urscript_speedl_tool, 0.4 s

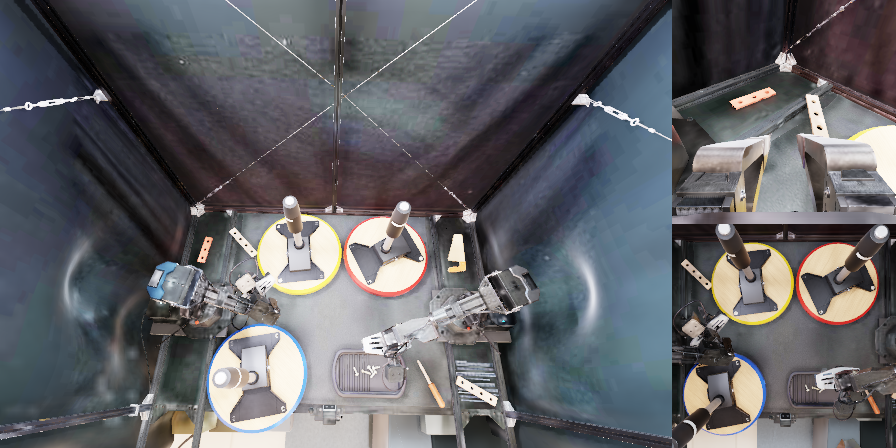R 162 1142 92, -18 98 -9, 98 19 10, 19. L -306 1107 327, -59 37 72, 75 -9 66, 19. Camera 1240, 2 90 43, 100 -2 0

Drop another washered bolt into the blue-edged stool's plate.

speedl(in_tool([-0.079, -0.061, 0.052, -0.16, 0.25, -0.33]), a=5) # right
rq_move(177) # right
speedl(in_tool([0.000, 0.000, 0.000, 0.00, 0.00, 0.00]), a=5) # left
rq_move(179) # left
